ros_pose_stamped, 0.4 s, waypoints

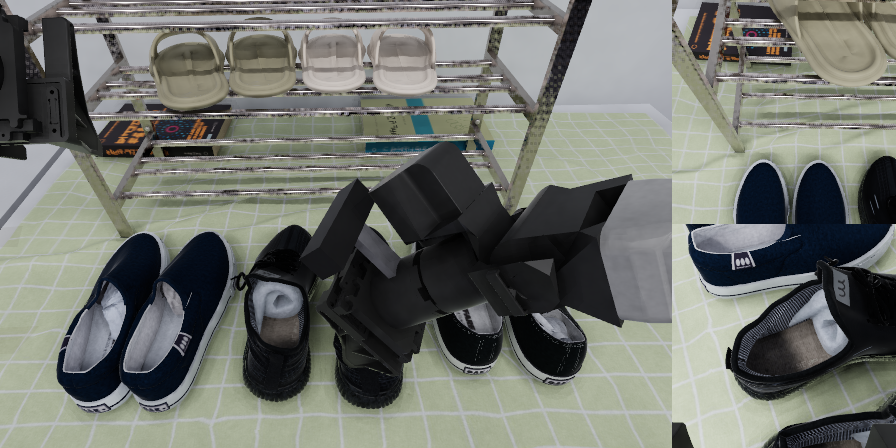R 219 3 87, 20 64 -75, 93 -35 -5, 34. L 334 297 266, 74 -1 -68, 1 -100 3, 73. Camera 2 28 484, 72 -1 -70, -2 -100 -1
right_pose: {position: {x: 0.2190, y: 0.0028, z: 0.0871}, orientation: {x: -0.773, y: -0.524, z: -0.280, w: 0.221}}
right_gripper: {position: 0.0344}
left_pose: {position: {x: 0.3342, y: 0.2967, z: 0.2655}, orientation: {x: 0.915, y: 0.009, z: 0.402, w: 0.011}}
left_gripper: {position: 0.0735}

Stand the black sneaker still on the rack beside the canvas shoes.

right_pose: {position: {x: 0.2188, y: 0.0015, z: 0.0841}, orientation: {x: -0.775, y: -0.524, z: -0.273, w: 0.223}}
right_gripper: {position: 0.0343}
left_pose: {position: {x: 0.3341, y: 0.2968, z: 0.2652}, orientation: {x: 0.916, y: 0.009, z: 0.402, w: 0.011}}
